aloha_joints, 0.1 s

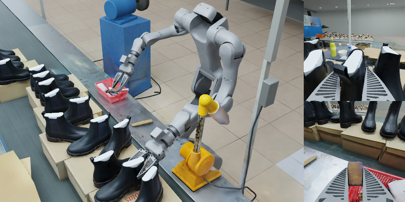R joints -129 -32 41 -130 32 -29 32, 374 -378 132, 74 30 -61, 39 -92 1, 41. L joints 66 7 -14 -108 -6 41 -1, 715 406 233, 94 18 -29, 19 -98 1, 70. Camera 1226 1317 1312, -46 -69 -56, -83 55 0
[1.149, 0.115, -0.236, -1.889, -0.110, 0.711, -0.016, 0.58, -2.247, -0.562, 0.721, -2.266, 0.553, -0.499, 0.550, 0.34]

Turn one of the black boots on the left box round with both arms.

[1.153, 0.113, -0.232, -1.887, -0.103, 0.705, -0.005, 0.24, -2.215, -0.754, 0.777, -2.018, 0.531, -0.436, 0.770, 0.29]
